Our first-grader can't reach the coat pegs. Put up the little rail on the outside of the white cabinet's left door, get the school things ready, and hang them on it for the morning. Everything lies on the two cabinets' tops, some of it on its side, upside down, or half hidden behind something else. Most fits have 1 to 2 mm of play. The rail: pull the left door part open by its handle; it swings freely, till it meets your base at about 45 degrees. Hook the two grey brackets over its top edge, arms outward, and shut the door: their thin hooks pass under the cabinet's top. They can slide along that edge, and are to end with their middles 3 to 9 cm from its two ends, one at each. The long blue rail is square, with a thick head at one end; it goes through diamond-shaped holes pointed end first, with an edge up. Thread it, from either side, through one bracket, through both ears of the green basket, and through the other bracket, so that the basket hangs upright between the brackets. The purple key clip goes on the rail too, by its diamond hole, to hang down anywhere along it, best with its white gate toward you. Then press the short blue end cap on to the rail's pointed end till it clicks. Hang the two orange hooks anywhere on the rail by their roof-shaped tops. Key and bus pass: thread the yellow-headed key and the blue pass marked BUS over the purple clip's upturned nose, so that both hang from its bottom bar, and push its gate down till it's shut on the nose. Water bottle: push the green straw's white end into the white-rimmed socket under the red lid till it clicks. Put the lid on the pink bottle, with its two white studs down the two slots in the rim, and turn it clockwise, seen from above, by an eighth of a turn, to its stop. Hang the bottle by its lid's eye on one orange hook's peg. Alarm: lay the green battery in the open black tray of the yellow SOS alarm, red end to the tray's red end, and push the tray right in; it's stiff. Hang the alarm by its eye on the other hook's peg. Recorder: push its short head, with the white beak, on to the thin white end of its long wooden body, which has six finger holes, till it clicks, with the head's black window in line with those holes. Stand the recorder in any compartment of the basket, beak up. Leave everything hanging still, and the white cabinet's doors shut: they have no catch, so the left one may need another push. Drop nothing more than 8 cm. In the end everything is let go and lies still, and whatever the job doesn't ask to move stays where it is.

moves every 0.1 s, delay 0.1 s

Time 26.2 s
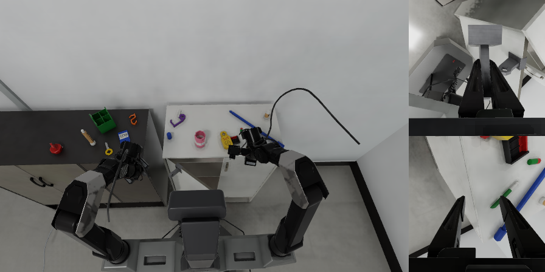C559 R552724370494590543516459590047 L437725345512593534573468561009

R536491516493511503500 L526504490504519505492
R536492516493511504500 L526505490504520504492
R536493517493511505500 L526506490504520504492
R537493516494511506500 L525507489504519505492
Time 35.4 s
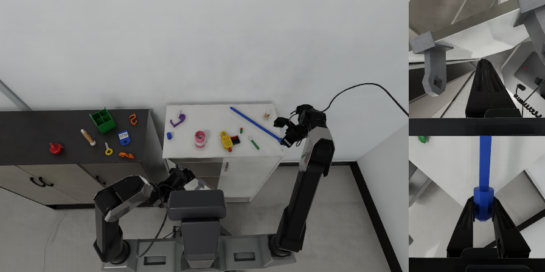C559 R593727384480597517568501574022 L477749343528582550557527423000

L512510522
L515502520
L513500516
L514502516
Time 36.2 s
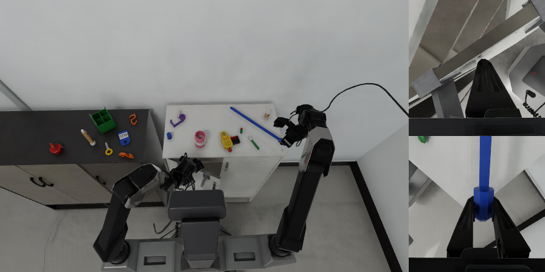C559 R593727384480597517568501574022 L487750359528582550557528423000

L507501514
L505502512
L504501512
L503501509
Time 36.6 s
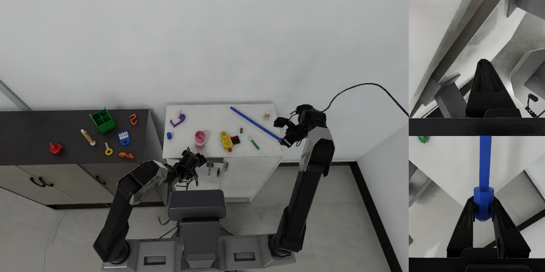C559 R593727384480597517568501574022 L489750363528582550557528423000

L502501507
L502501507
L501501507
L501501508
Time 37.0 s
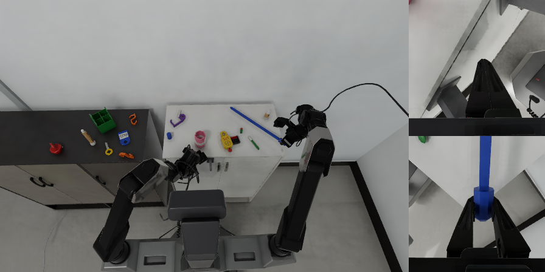C559 R593727384480597517568501574022 L490750366528582550557528423000

L501501506
L501502503
hold
hold
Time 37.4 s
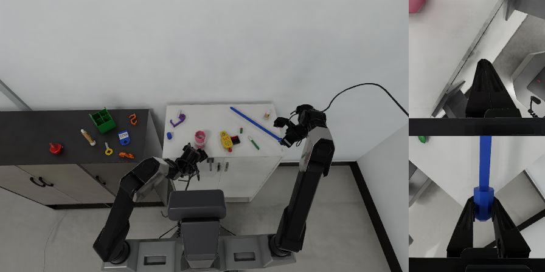C559 R593727384480597517568501574022 L490750367528582550557528423000

hold
L500501502
L500501505
L500500505
L500501506
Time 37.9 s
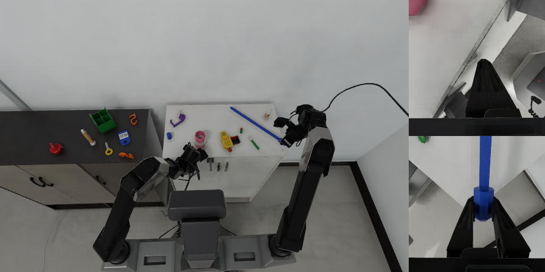C559 R593727384480597517568501574022 L490750368528582549556527422000

L500500508
L499500507
L499498510
L499498512
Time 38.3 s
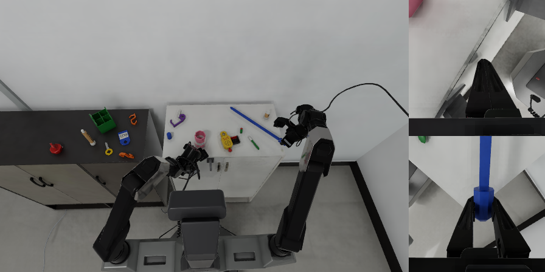C559 R593727384480597517568501574022 L491751368528583547555526421000

L499497512502498500500
L499496512503497500500
L500500500500500500500
hold
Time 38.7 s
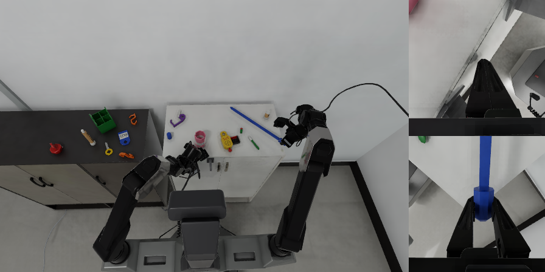C559 R593727384480597517568501574022 L491752368528584546554525420000

hold
L500499502
L498493492
L496487481
L494477480500500500514
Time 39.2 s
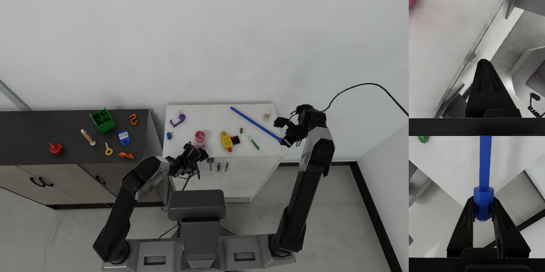C559 R593727384480597517568501574022 L489749365528584546555526420001

L494470484501500499506
L493465495503499496506
L494464502504499495500
L493465508504498494509
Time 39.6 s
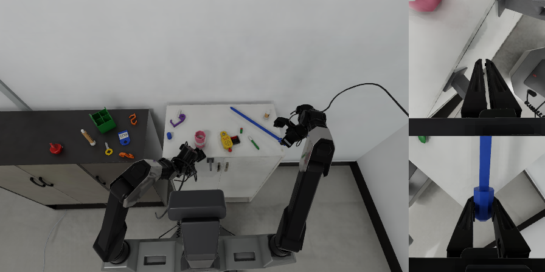C559 R593727384480597517568501574022 L488738363531581550556527422007

L492466512504498494508
L490471519503497494511
L488475524502496494507
L485483528501496496511
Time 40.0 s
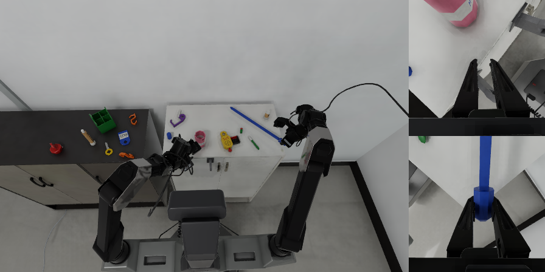C559 R593727384480597517568501574022 L484727370535576555561525425020

L484489530500496497508
L484493532499496496511
L483498532498496497507
L483500532499497497506
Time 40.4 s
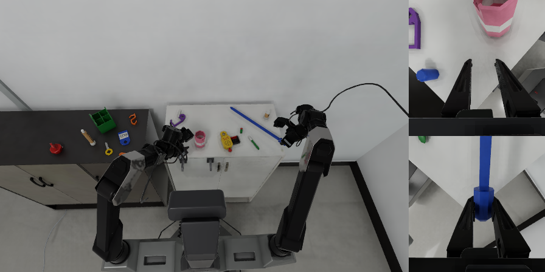C559 R593727384480597517568501574022 L477723383537573557567522429034

L484500532499497497500
L483501532499497497500
L483501532499497497500
L483502532500498497500
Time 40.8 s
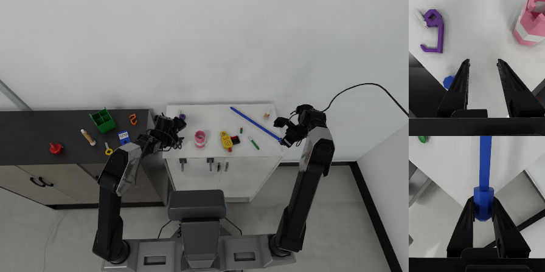C559 R593727384480597517568501574022 L471722394538572558570518431035

L484502532500498497500
L490502520
L491503517500499498500
L492503517
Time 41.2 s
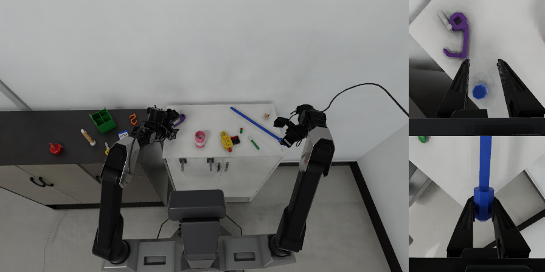C559 R593727384480597517568501574022 L466723404540570559572517432035

L492504518500499498500
L493504512
L498505508
L502506507
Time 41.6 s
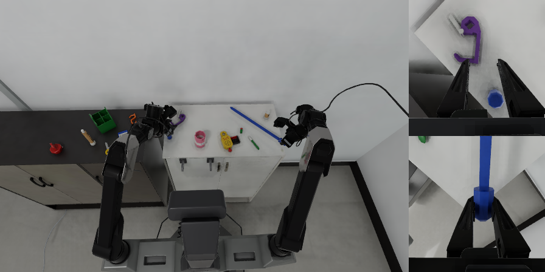C559 R593727384480597517568501574022 L463723409541569560572516433035

L503508507
L502508505
L502506505499500499500
L502506505
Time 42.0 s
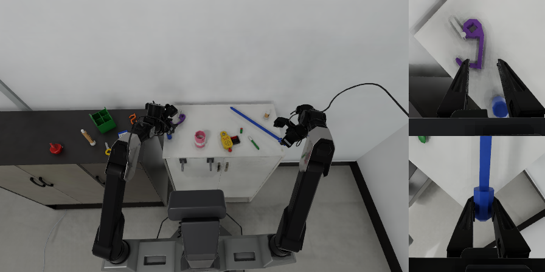C559 R593727384480597517568501574022 L464726412541568560572516433035

L501506505
L501505503
L501503501
hold
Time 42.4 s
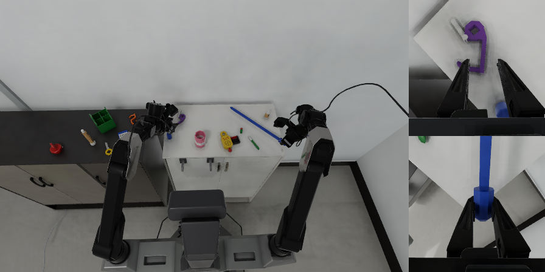C559 R593727384480597517568501574022 L464727414541568560572516433035

hold
L500502499
L500502499
hold
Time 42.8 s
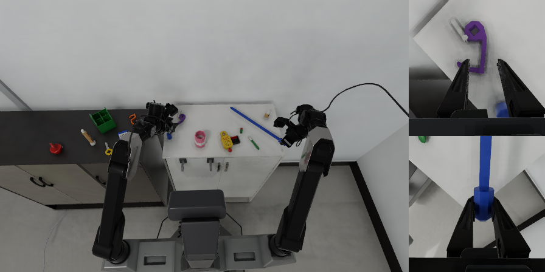C559 R593727384480597517568501574022 L464727414541569560572515433035

hold
hold
hold
L506509505500500499486
L512518511500500499486
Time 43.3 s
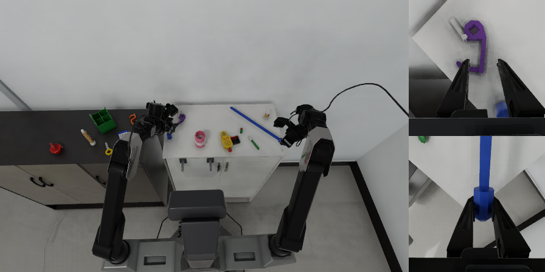C559 R593727384480597517568501574022 L465729415541568560573515433027

L513521512500500500491
L511518510
L510511508
L509509509
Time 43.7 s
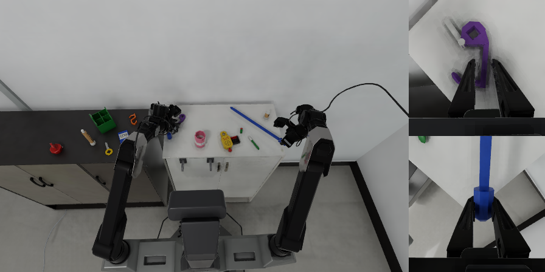C559 R593727384480597517568501574022 L468735419542569560572515433022

L506505505500500500478
L504503501500500500479
L502500499500500500490
L502499500500500500494
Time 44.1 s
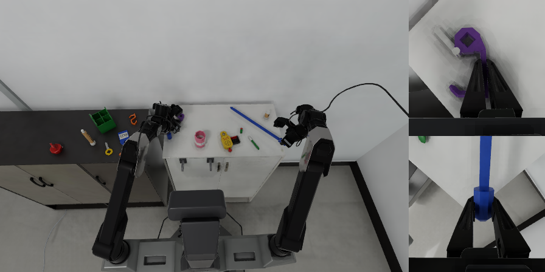C559 R593727384480597517568501574022 L469737420542569560572514433006

L502499500500500500495
L502499500500500500494
L501487498
L500475497
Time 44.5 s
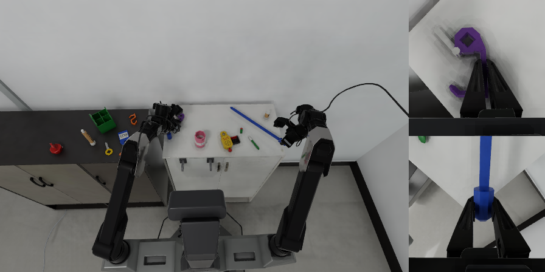C559 R593727384480597517568501574022 L469735419541570558572514432006

L500467498
L500462499
L500475500
L500489501
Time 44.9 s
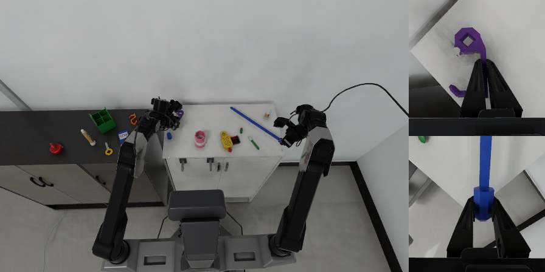C559 R593727384480597517568501574022 L469725419542569559572514433006

L500498500
hold
hold
hold
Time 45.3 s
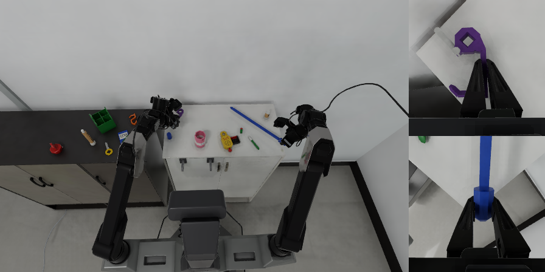C559 R593727384480597517568501574022 L469725419542569560572514433006

hold
R490494492499503504490 L503493497507504504495
R479488484497505508490 L506487495513507509495
R474483479497506509490 L509482491515509511495
R473481479498505509490 L509480491515509510495
